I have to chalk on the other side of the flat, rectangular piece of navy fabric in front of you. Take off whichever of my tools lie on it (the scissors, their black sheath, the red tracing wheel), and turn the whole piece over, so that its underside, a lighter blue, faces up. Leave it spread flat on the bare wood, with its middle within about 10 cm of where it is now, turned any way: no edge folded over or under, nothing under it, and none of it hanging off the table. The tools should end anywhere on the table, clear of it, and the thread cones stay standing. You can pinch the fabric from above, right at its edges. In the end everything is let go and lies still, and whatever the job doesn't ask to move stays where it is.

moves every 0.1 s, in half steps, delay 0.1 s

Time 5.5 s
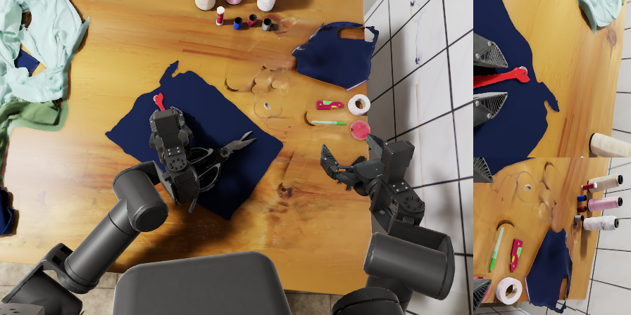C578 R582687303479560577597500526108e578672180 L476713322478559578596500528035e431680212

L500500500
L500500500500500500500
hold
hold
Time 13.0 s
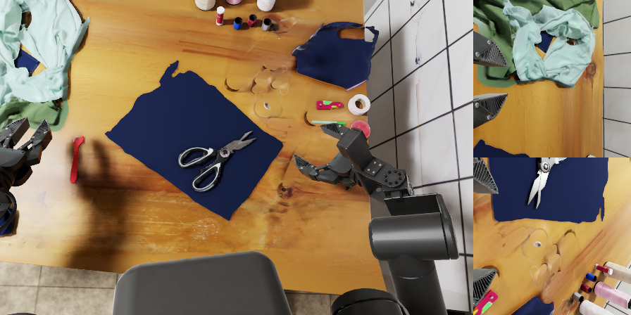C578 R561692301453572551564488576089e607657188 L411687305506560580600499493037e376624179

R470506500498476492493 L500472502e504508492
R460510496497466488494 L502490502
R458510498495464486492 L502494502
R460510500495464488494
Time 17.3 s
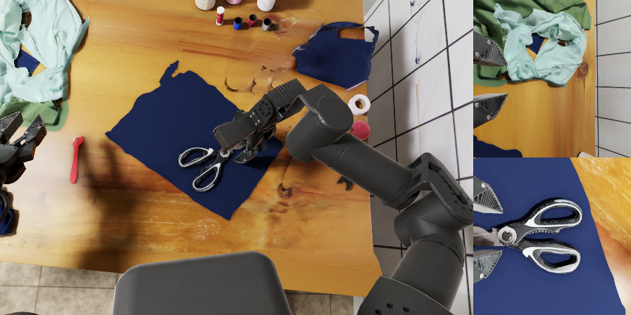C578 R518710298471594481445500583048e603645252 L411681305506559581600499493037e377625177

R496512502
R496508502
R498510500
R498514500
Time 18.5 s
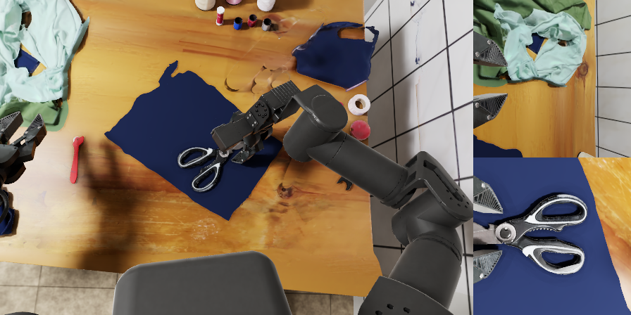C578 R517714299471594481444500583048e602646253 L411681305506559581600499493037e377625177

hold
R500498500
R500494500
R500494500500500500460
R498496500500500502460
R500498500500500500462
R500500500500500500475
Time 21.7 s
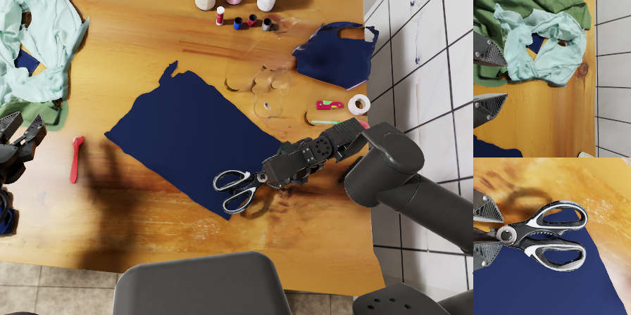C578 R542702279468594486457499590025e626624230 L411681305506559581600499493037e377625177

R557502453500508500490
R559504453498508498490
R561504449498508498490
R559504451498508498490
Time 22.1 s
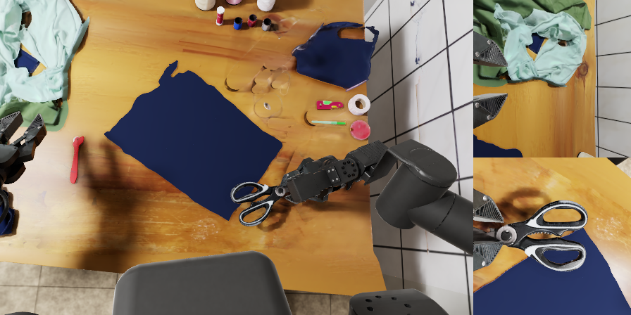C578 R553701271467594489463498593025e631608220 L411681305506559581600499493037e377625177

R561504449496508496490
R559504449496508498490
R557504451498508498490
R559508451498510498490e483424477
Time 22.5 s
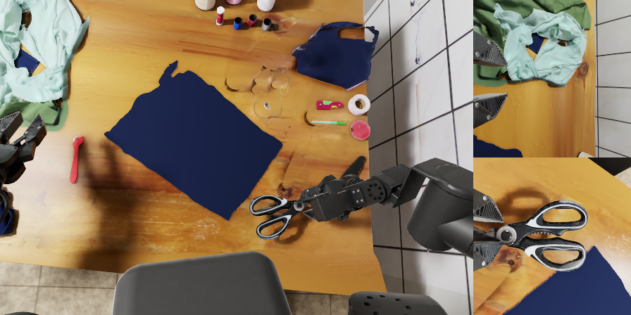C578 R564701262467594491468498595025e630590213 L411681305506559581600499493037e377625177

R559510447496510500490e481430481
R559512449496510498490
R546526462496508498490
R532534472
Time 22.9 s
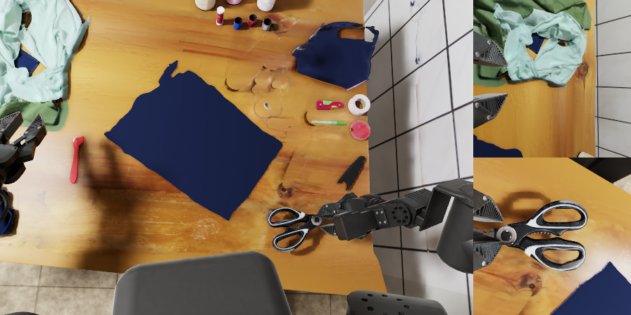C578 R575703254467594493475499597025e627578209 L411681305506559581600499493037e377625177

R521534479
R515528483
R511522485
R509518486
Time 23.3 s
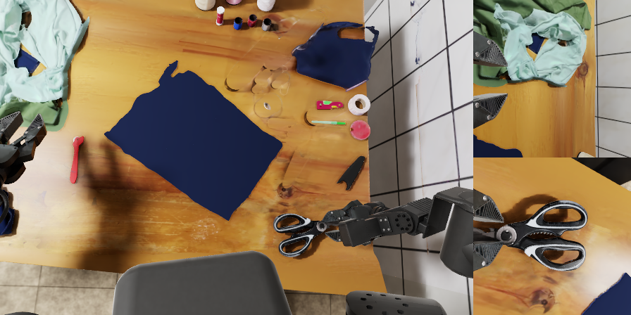C578 R579709251467594492476499597025e628580209 L411681305506559581600499493037e377625177

R507514488
R504514492
R502514494
R500516496
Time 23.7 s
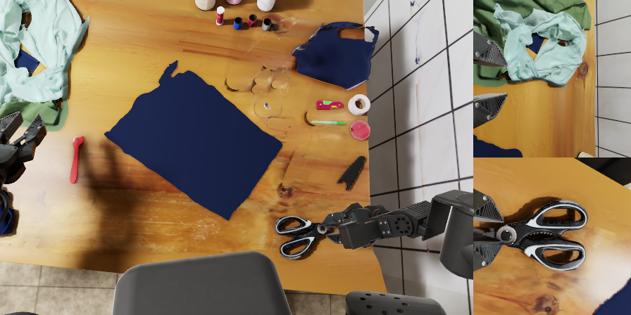C578 R580712250467594492476500597025e628581210 L411681305506559581600499493037e377625177

R500516496
R500512496
R502508496
R502504496
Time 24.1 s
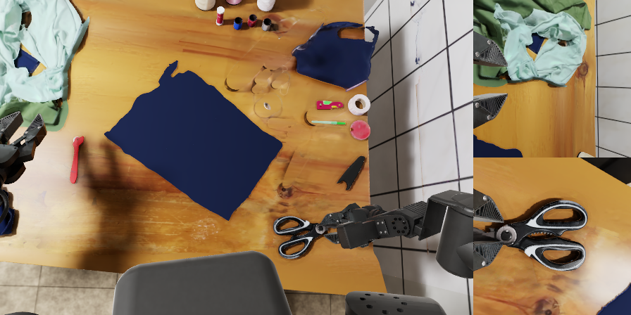C578 R580713250466594492475500597025e629583210 L411681305506559581600499493037e377625177

R502502496
R502502496
R502502496
R502502496
hold
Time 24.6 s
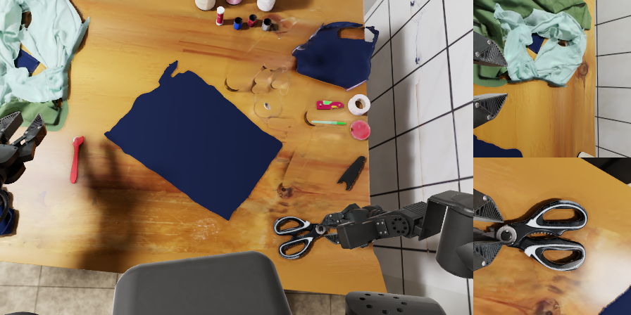C578 R580714249467594492476500597025e629583211 L411681305506559581600499493037e377625177

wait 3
R500500498502502500518
R500500498502502500518
R498472496500500500515
R500444498500500500506
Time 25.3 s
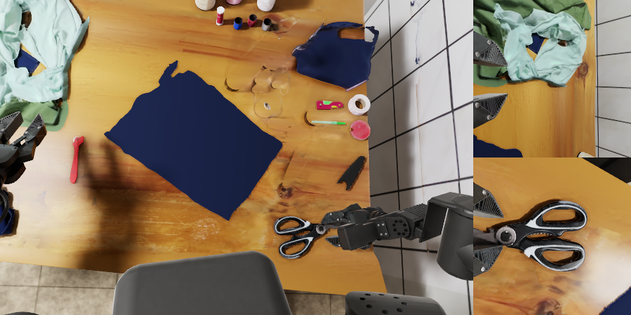C578 R580713249466594492476500597038e628582210 L411681305506559581600499493037e377625177

R487444527502510504500
R471456551504520508500
R469464552506520508500
R469474554506518508500
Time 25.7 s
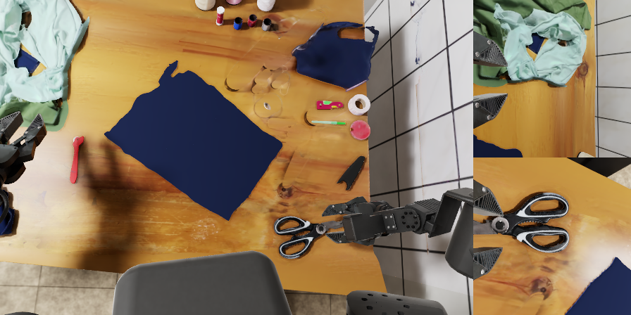C578 R576703254462592495485499599041e627577208 L411681305506559581600499493037e377625177

R465482562506520508500
R467488550504516506500
R467490550504518508496
R463492562505526512500
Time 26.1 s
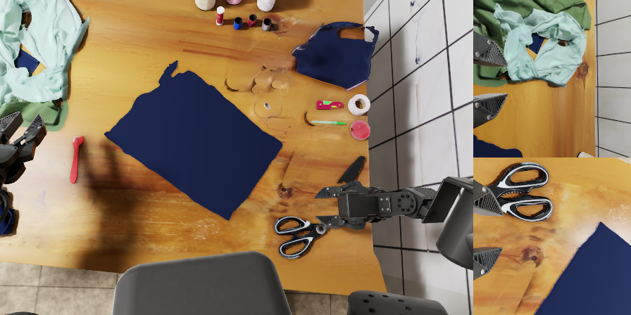C578 R570700264457590502499497600041e628580208 L411681305506559581600499493037e377625177

R474494545506518508500
R474498543504516508500
R465498558503524510500
R467496556504520508500
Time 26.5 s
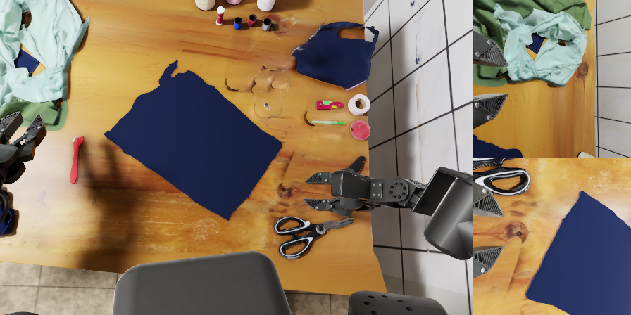C578 R564700273452587511515496599038e629587210 L411681305506559581600499493037e377625177

R467498554506520508495
R465500564505526510495
R469500548503520510500
R469500552504518508500
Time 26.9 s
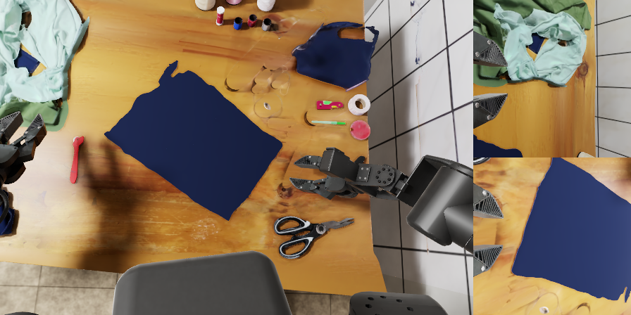C578 R556700284448583520531496595034e631596214 L411681305506559581600499493037e377625177

R469506560503524510500
R471502549504518508500
R474508545502516506500
R469510556504518508500
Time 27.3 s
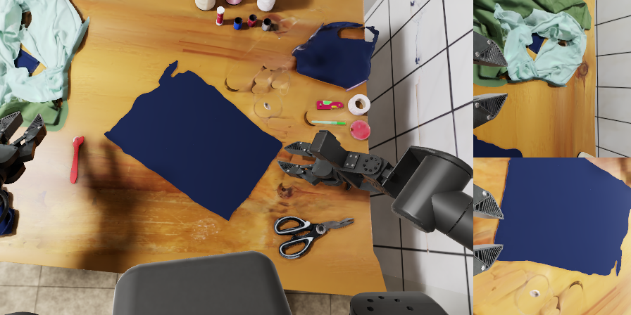C578 R550701294446579529544497590034e631605218 L411681305506559581600499493037e377625177

R467512552504518508500
R480508535504512504500
R485508527502510504494
R488510529502512504494
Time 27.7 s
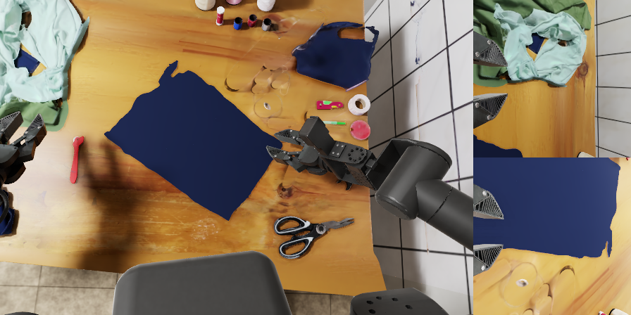C578 R545703303446576536554498584033e630614223 L411681305506559581600499493037e377625177

R487508525502510504495
R489508519502508502500
R493506518500506502500
R493506514500506502500
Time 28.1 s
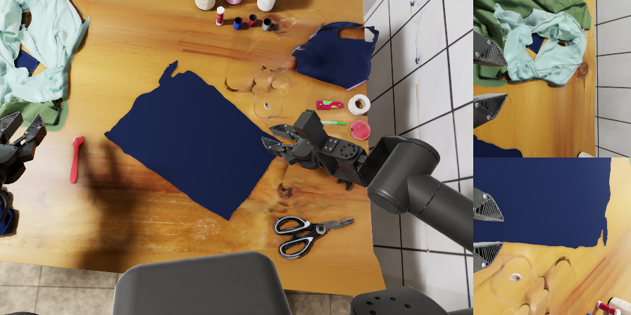C578 R542705307446574540559499581028e629619225 L411681305506559581600499493037e377625177

R495504516502506500500
R495504512502504500500
R495504512500506502500
R497504512
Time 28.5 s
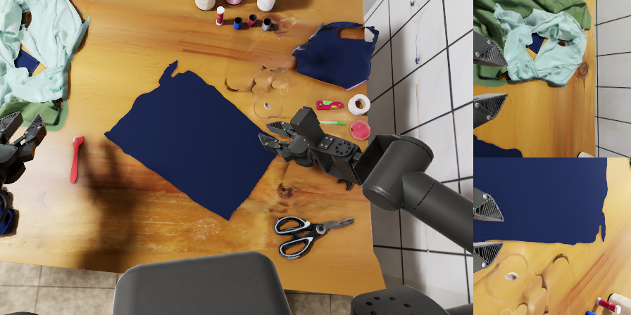C578 R540706310447573542561500579028e628621227 L411681305506559581600499493037e377625177

R500502508
R502500504
R502500504
R502500502
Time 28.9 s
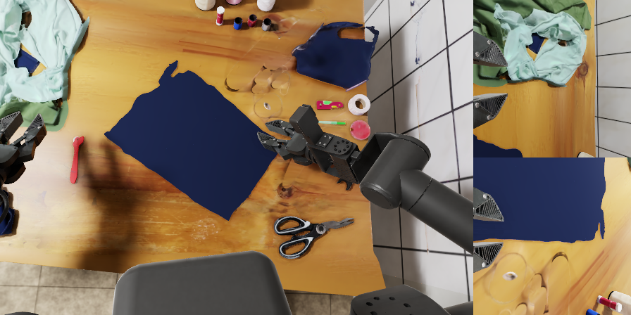C578 R540706310446573542562501578028e627623227 L411681305506559581600499493037e377625177

R504498502
R504498502
Re500508494
Re500508494
R498504496
hold
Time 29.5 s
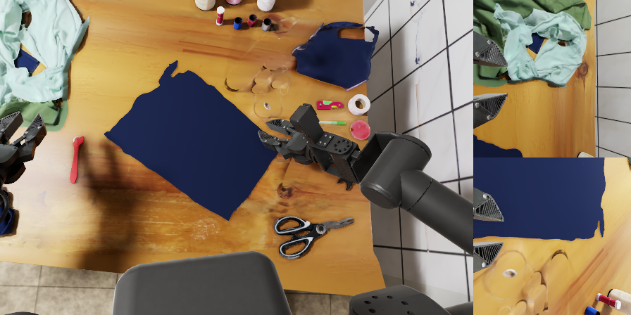C578 R540706311447573543563500578028e627623227 L411681305506559581600499493037e377625177

hold
hold
hold
hold
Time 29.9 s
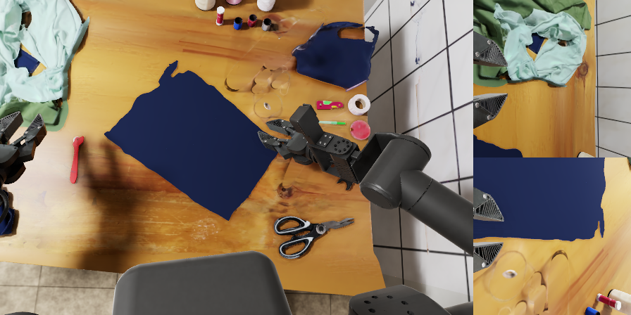C578 R540706311447573543563500578028e627624227 L411681305506559581600499493037e377625177

hold
R495514512
R489526521
R491526518
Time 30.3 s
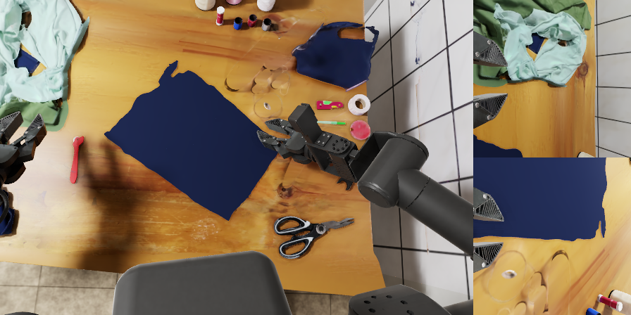C578 R540708312447573543563500578028e626626227 L411681305506559581600499493037e377625177

R495520510
R500514504
R498510502
R500506500502500500472
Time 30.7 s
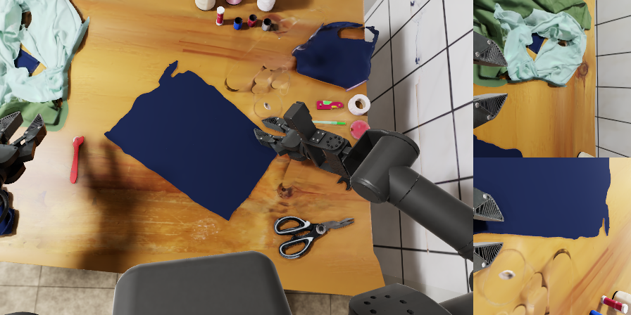C578 R539712314447573543563500578028e625629229 L411681305506559581600499493037e377625177

R500502500500500500472
R502502498500500500482
R502500500500500500492
R502500500500500500492
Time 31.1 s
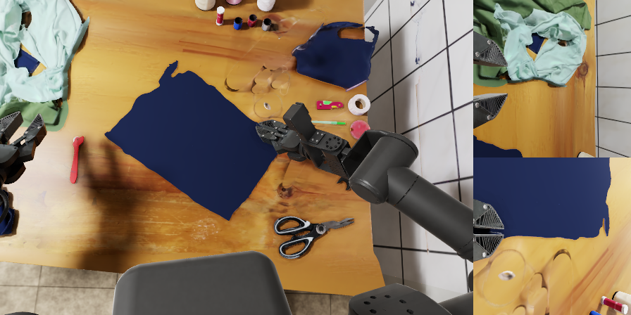C578 R538712314447573543563500578008e625630229 L411681305506559581600499493037e377625177

R502500500500500500492
R500492500
R500484500
R500464502
R500448504
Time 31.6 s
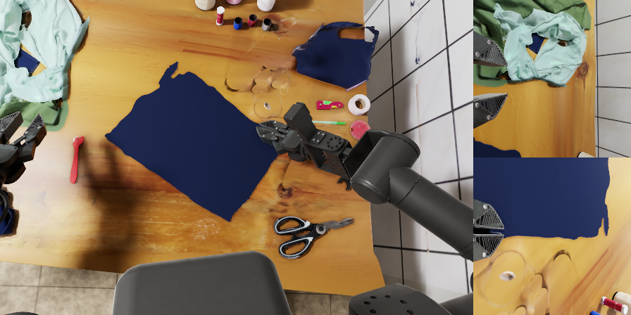C578 R539710313447573542563501578008e625628229 L411681305506559581600499493037e377625177

R500462506
R500484504
hold
hold
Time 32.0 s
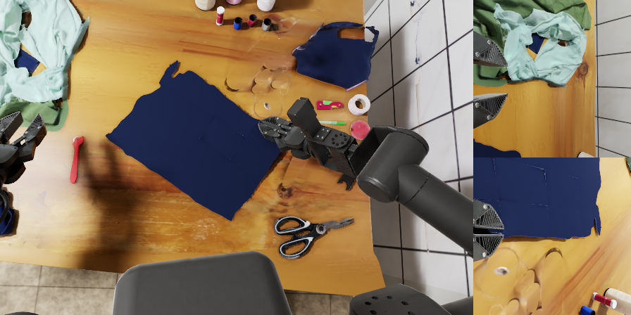C578 R539705314447573543563500578008e626626229 L411681305506559581600499493037e377625177

hold
hold
hold
hold
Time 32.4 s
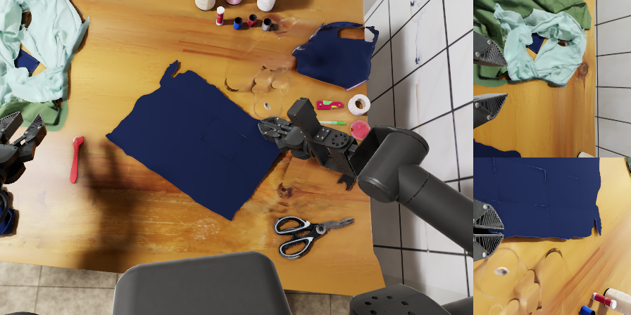C578 R539705314447573543563500578008e626626229 L411681305506559581600499493037e377625177

R488468529510488497492
R477438557520476493492
R472420575524472493492
R474422573524470493492
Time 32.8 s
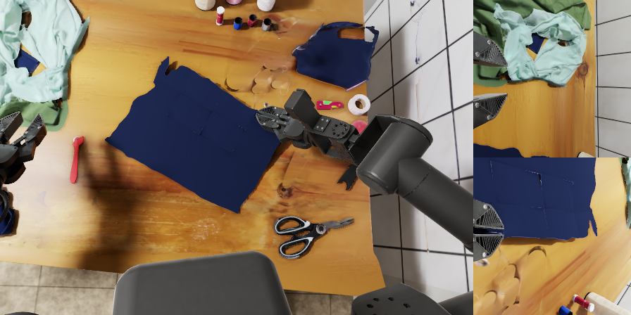C578 R536698320444571542552491585008e625627232 L411681305506559581600499493037e377625177

R474422573524470493492
R472424571524472493492
R472422573524472493492
R472424571522470493492
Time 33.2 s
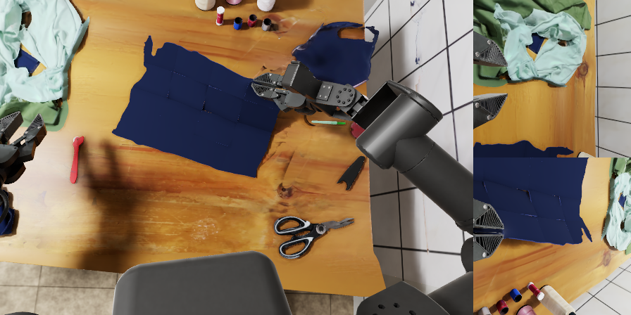C578 R530680336438567540528471591008e620628241 L411681305506559581600499493037e377625177

R472424571524470493492e467512548
R472424571524472493492e463512550
R472424571522472493492
R474420573524472493492
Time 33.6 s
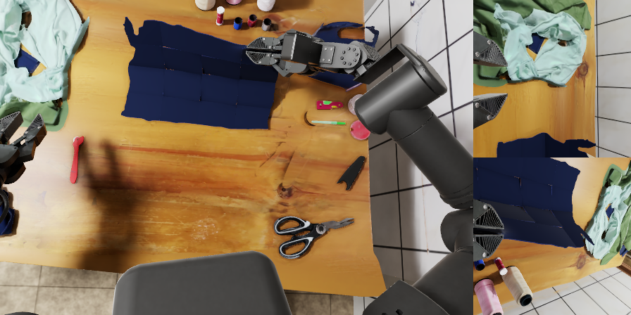C578 R525668348433565537508457590008e615629250 L411681305506559581600499493037e377625177

R485410553514484497492
R496402532
R499408526
R499424526
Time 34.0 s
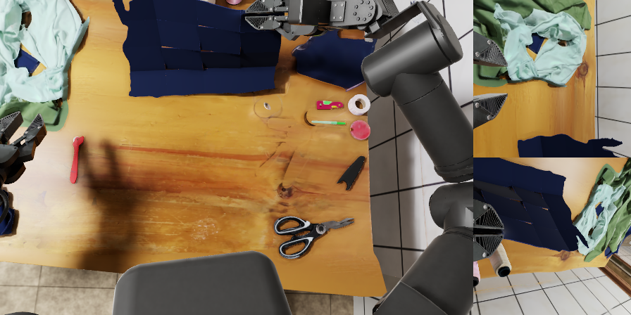C578 R522650357431564535498450587008e609626258 L411681305506559581600499493037e377625177

R499450518e483494517
R499462512e487498513
R498476506
R500480504
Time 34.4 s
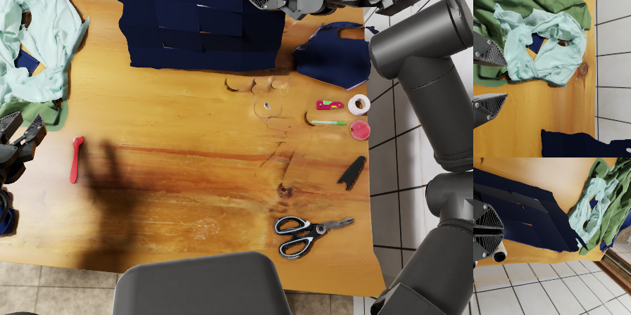C578 R522640359431563535498450586008e607624261 L411681305506559581600499493037e377625177

R501496474
R501514446
R504530432
R503526450
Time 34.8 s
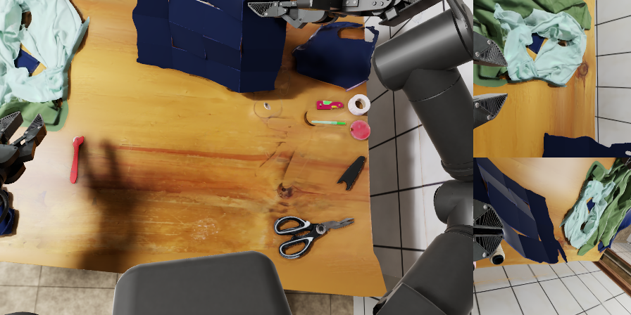C578 R522640353431563536499449586008e610623258 L411681305506559581600499493037e377625177

R503520448
R501516436
R502518428
R503516452e520506467
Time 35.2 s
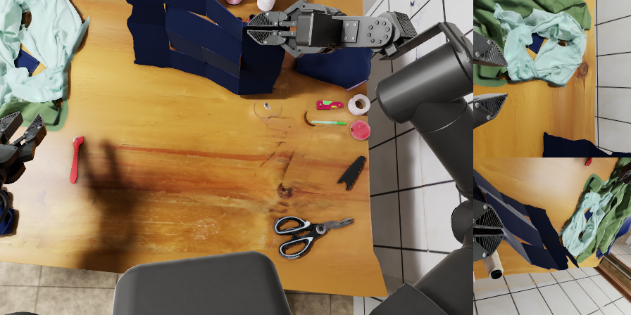C578 R522643341431563536499449586008e617623250 L411681305506559581600499493037e377625177

R502530456e516510469
R503544450498500500492
R503554440494500500492
R502536462
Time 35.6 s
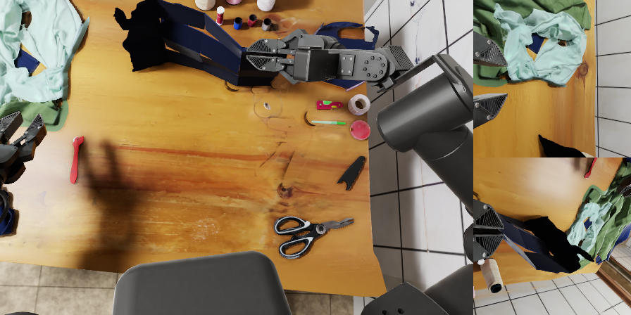C578 R523650330431563536499450587008e622623241 L411681305506559581600499493037e377625177

R500536462
R501540452
R501552440496498500492
R502536460
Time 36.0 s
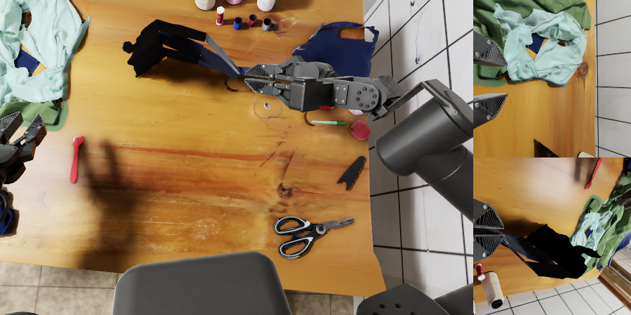C578 R523656322431563535499450587008e625621235 L411681305506559581600499493037e377625177

R502538460
R503544450496500500492
R501556438494500498492
R502538460
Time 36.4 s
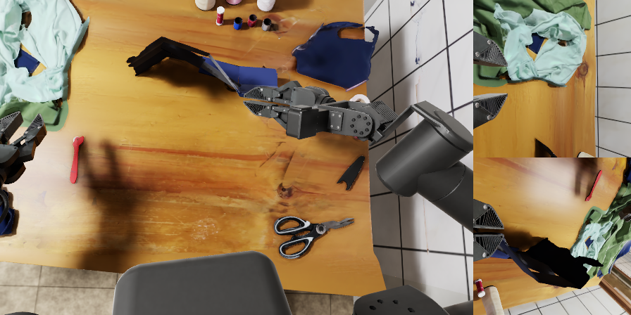C578 R523664314431563535499451587008e628617229 L411681305506559581600499493037e377625177

R500538458
R503544452496500500492
R501554438494498500492
R502536458
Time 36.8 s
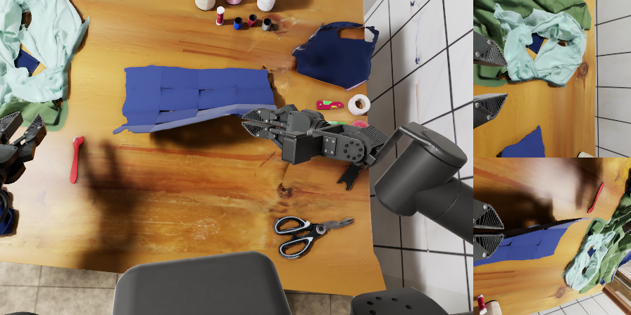C578 R523671305431564534499453588008e630613225 L411681305506559581600499493037e377625177

R502538456
R501544450496500500492
R499554436494500500492
R500536460
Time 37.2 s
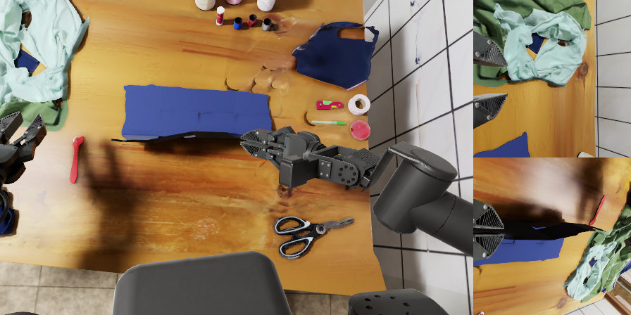C578 R523680295431564533499454589008e631609221 L411681305506559581600499493037e377625177

R500536456
R503542450496500498492
R501554436492498500492
R500534460
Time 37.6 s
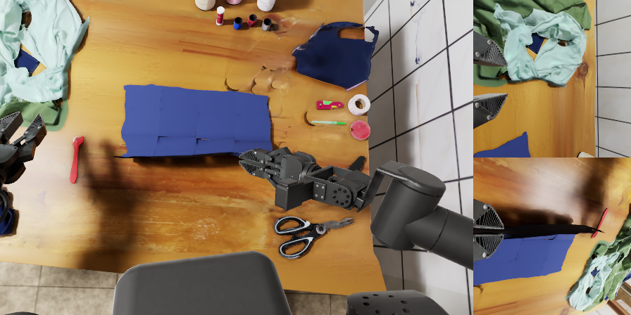C578 R523686287431565532499455589008e631607220 L411681305506559581600499493037e377625177

R502536458
R503542450
R501550438494500500492
R500536456
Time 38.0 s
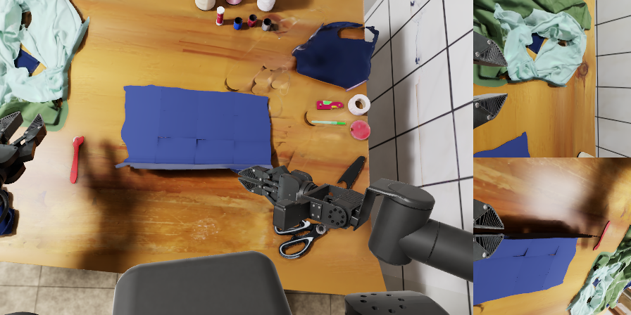C578 R524694278431565531499456590008e631607218 L411681305506559581600499493037e377625177

R500530466
R500530470
R500532470
R499528478
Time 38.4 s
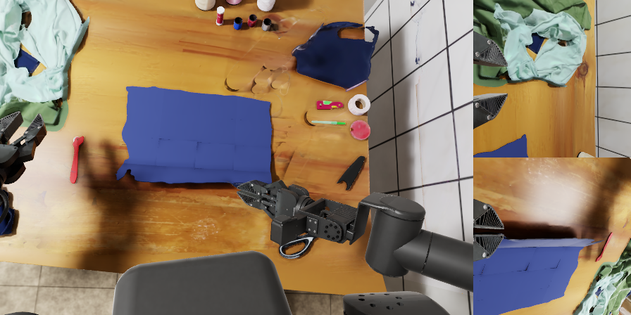C578 R524700272431566531499457590008e631609218 L411681305506559581600499493037e377625177

R499522482
R501518484
R501516486
R501514488
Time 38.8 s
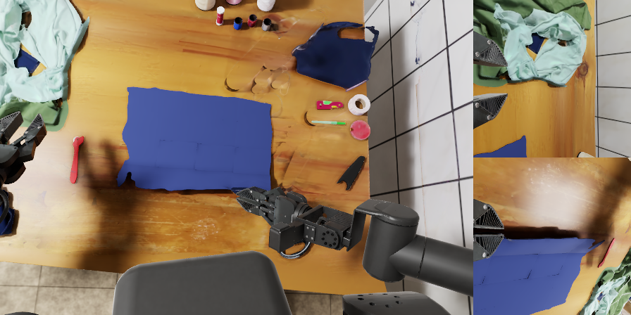C578 R524704269431566530499457590008e631611217 L411681305506559581600499493037e377625177

R501512488
R501514488
R501512490
R500508494
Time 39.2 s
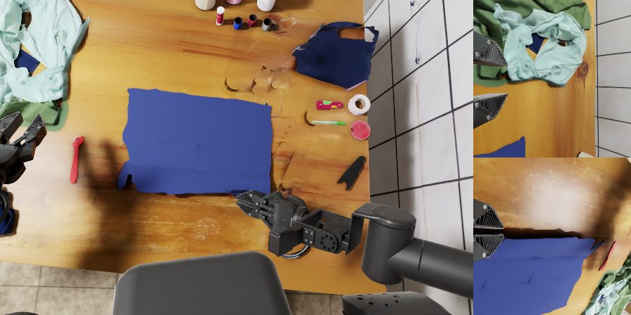C578 R524706267431566530499457590008e631612217 L411681305506559581600499493037e377625177

R500504496
hold
hold
R500502498500500500518
R500502498500500500518
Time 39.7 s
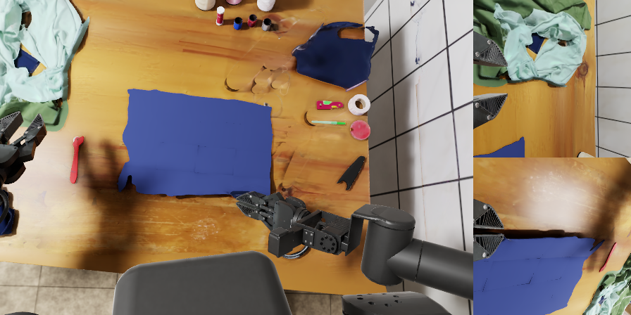C578 R524706267431566530499457590009e631612217 L411681305506559581600499493037e377625177

R500500500500500500515
R500500500500500500506
hold
hold
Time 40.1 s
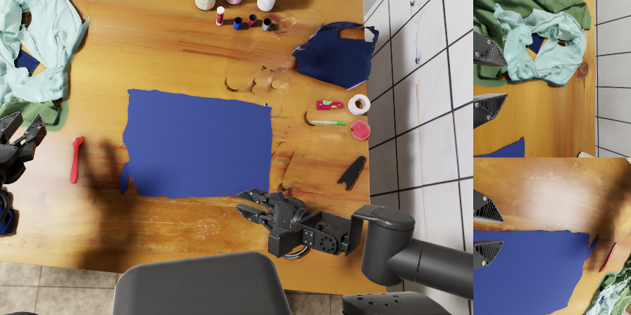C578 R524706266431566530499457590025e631612217 L411681305506559581600499493037e377625177

hold
hold
R508482500500500500515
R516464501500500500515
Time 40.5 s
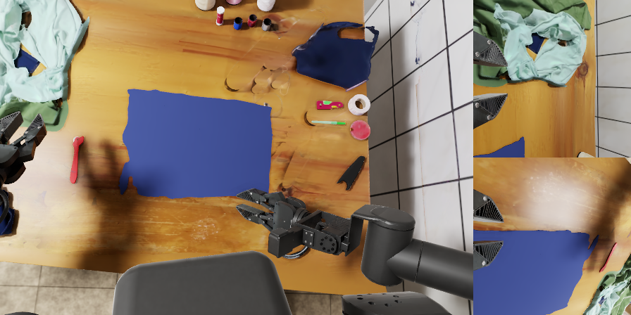C578 R524706266431566530499458591027e631610217 L411681305506559581600499493037e377625177

R532434508500500498521
R543414512502500498514
R553406521504498498508
R559408525
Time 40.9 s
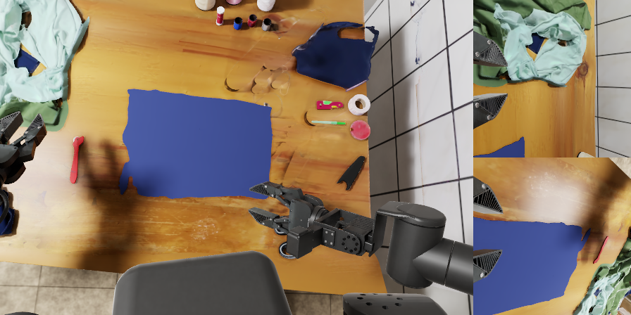C578 R531692267431566529499458591047e630593215 L411681305506559581600499493037e377625177

R539446520
R517486513
R500498502
Re498492506
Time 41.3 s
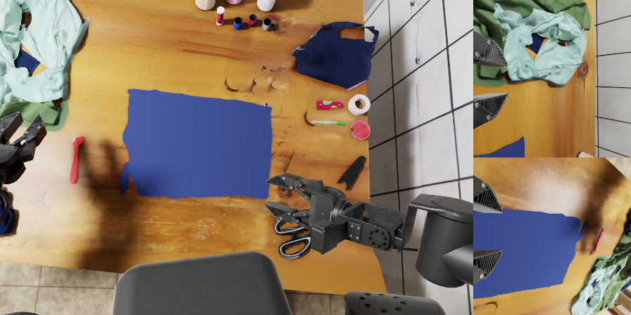C578 R537683270431566530498457590048e627580211 L411681305506559581600499493037e377625177

Re498492506
hold
hold
hold
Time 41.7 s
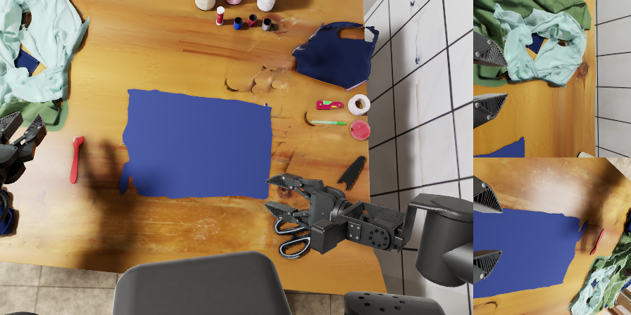C578 R537683270431566530498457590048e627579212 L411681305506559581600499493037e377625177

hold
hold
hold
hold
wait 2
